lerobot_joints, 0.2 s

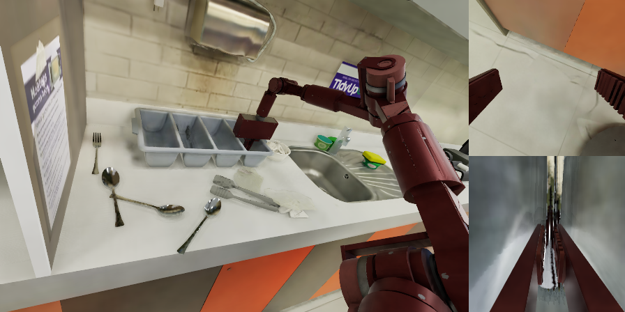R joints 52 45 -65 -45 134 73 8, 620 -765 38, 8 -4 -100, -42 -91 1, 8. L joints 74 89 -77 -82 10 45 -16, 483 390 -438, 53 -1 -85, -3 -100 0, 92. Base. Head -49 40. Camera 206 -34 491, 45 -73 -51, -70 -65 30
{"right_j1.pos": 52.5, "right_j2.pos": 44.8, "right_j3.pos": -64.5, "right_j4.pos": -44.9, "right_j5.pos": 134.1, "right_j6.pos": 73.4, "right_j7.pos": 8.2, "right_grip.pos": 9, "left_j1.pos": 73.9, "left_j2.pos": 89.5, "left_j3.pos": -76.9, "left_j4.pos": -82.4, "left_j5.pos": 9.8, "left_j6.pos": 44.8, "left_j7.pos": -16.1, "left_grip.pos": 100, "forward.pos": 0.0, "left.pos": 0.0, "turn_left.pos": 0.0, "pan.pos": -48.9, "tilt.pos": 40.0}

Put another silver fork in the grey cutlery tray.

{"right_j1.pos": 52.6, "right_j2.pos": 44.7, "right_j3.pos": -64.7, "right_j4.pos": -45.6, "right_j5.pos": 133.8, "right_j6.pos": 72.9, "right_j7.pos": 8.8, "right_grip.pos": 0, "left_j1.pos": 73.9, "left_j2.pos": 89.5, "left_j3.pos": -76.9, "left_j4.pos": -82.4, "left_j5.pos": 9.8, "left_j6.pos": 44.8, "left_j7.pos": -16.1, "left_grip.pos": 100, "forward.pos": 0.0, "left.pos": 0.0, "turn_left.pos": 0.0, "pan.pos": -48.7, "tilt.pos": 40.0}
